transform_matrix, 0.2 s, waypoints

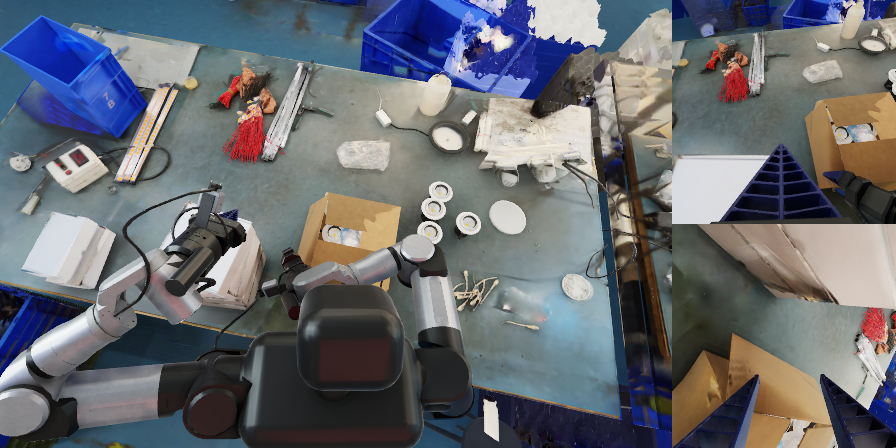R 331 125 190, 49 36 -79, 71 37 61, 58. L 375 226 462, 80 -21 -57, -29 -95 -5, 0. Camera 24 6 1213, 39 -2 -92, -1 -100 2
right matrix: -0.508 0.706 0.494 0.331 0.858 0.367 0.358 0.125 0.071 0.606 -0.792 0.190; gripper: 0.058
left matrix: 0.531 -0.293 0.795 0.375 -0.205 -0.955 -0.215 0.226 0.822 -0.049 -0.567 0.462; gripper: 0.000

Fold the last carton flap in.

right matrix: -0.616 0.610 0.499 0.323 0.787 0.502 0.358 0.143 -0.032 0.613 -0.789 0.185
left matrix: 0.531 -0.293 0.795 0.375 -0.205 -0.955 -0.215 0.226 0.822 -0.050 -0.567 0.461
